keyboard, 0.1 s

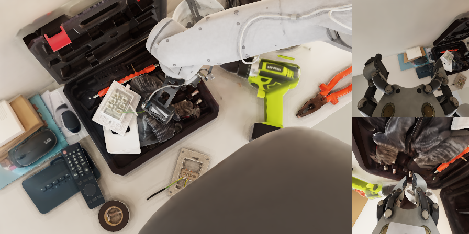R 15 951 279, 4 100 6, -80 0 60, 14. L -423 669 42, -25 58 78, 95 -1 32, 121. Camera 1012, 0 98 19, 100 0 0

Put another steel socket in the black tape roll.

R> d1 f5 x1
